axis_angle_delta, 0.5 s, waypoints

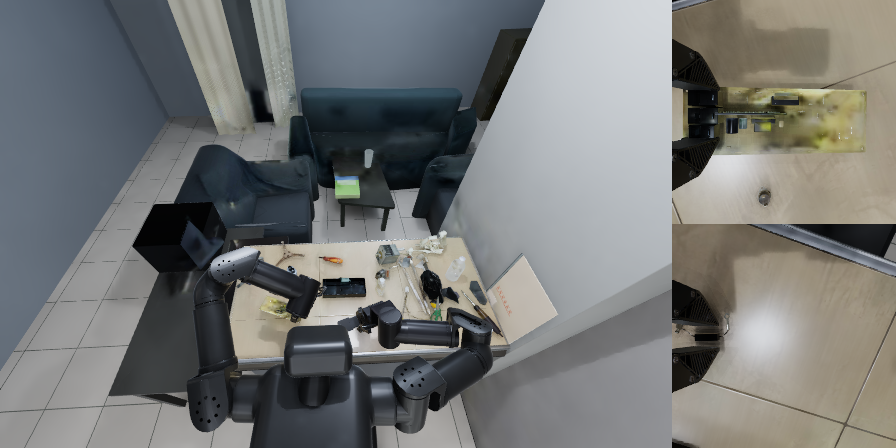R 323 -139 21, 17 16 -97, 91 36 22, 19. L 343 125 87, 6 22 -97, 96 -29 -1, 43. Camera -90 -58 1208, 64 2 -77, 2 -100 -1

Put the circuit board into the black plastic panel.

right position: 0.0 0.0 0.0; gripper: 2.0
left position: 0.1 -0.1 0.5; rotation: -0.61 -0.78 -0.11 0.4; gripper: 2.6
